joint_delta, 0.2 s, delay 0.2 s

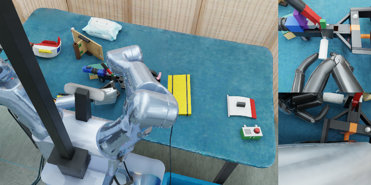R joints 111 -118 -32 -92 16 80 -340, 372 -44 47, -6 51 -86, 99 16 2, 4, tips -3 101 103, -23 107 135, -25 80 84, -39 82 69, -57 80 62. L joints -33 -113 -4 -63 105 54 105, 363 49 39, 69 14 -71, 9 -99 -11, 23, tips 25 94 112, 55 113 139, 46 80 85, 53 84 62, 67 80 48. Camera -353 -277 1058, 57 15 -80, 27 -96 1

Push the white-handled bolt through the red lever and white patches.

R498499499499500496499496t500500501i500500500 L463531539537548531412477t498501496i499495498
